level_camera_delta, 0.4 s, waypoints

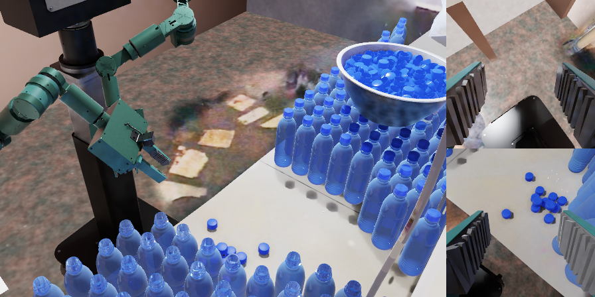R -141 632 724, 66 75 -4, -6 0 -100, 51. L -274 790 896, 16 82 -54, -96 0 -29, 51. Base. Camera 873, 0 62 78, 100 0 0

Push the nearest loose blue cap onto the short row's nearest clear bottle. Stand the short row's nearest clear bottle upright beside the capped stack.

R500500500500500500498 L500500500500500500499 B521499501
